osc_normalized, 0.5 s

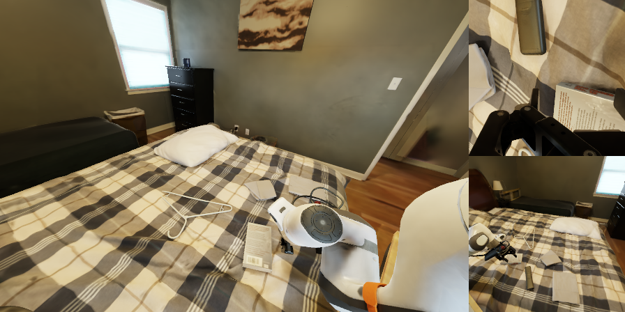R 400 96 98, 32 -40 -86, -60 61 -51, 80. Camera 262 488 641, 65 -56 -52, -63 -77 6

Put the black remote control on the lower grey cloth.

[0.056, -0.451, 0.043, 0.221, 0.220, 0.075, -0.82]
